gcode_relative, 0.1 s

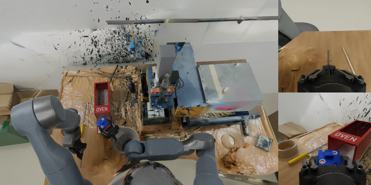R 430 220 93, 67 63 -40, 68 -73 -1, 60. L 229 332 95, -44 1 -90, 1 100 0, 4. Camera 48 24 1187, 47 -3 -88, -5 -100 1

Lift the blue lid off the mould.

T1 G91 G1 X0.2 Y0.1 Z4.2 A0.0 B0.0 C0.0 S18.3
T2 G91 G1 X0.0 Y0.0 Z0.0 A0.0 B0.0 C0.0 S0.0
